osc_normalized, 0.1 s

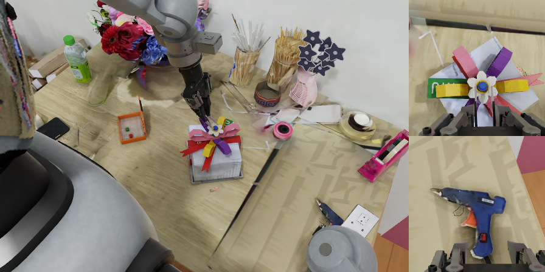R 347 -362 104, 48 -12 -87, -22 -98 1, 46. L 447 51 206, 2 -27 -96, -100 -10 1, 24. Camera -14 -225 848, 50 31 -81, 52 -85 0

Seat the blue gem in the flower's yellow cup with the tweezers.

[0.000, 0.000, 0.000, 0.000, 0.000, 0.000, 0.07, -0.004, 0.003, 0.063, 0.000, 0.000, 0.000, 0.54]
